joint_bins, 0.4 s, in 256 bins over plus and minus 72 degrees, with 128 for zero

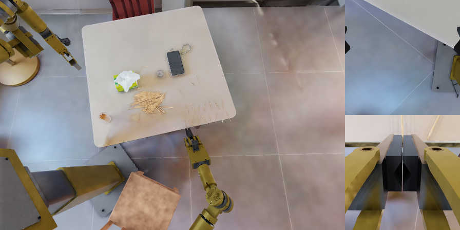R joints -63 58 78 -69 73 64 -59, 598 -158 19, 33 69 -65, 90 -43 -1, 1. L joints 34 50 -63 -114 -76 135 -70, 353 480 134, 1 -2 -100, 2 -100 2, 90. Camera 431 -220 952, 17 19 -97, 78 -63 1

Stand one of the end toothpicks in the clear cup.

129 128 128 127 127 129 133 0 128 128 128 128 128 128 128 253
